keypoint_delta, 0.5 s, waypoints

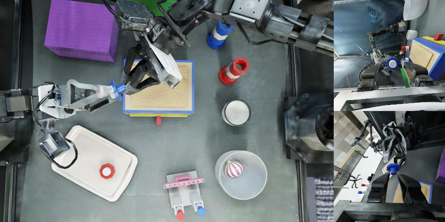R -70 465 91, -69 43 -58, -35 50 79, 17. L -96 464 75, 100 0 8, 0 100 2, 60. Camera 700, 3 100 8, 100 -3 0

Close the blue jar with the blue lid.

R521487519517551525533533499 L462502498500507502502498503
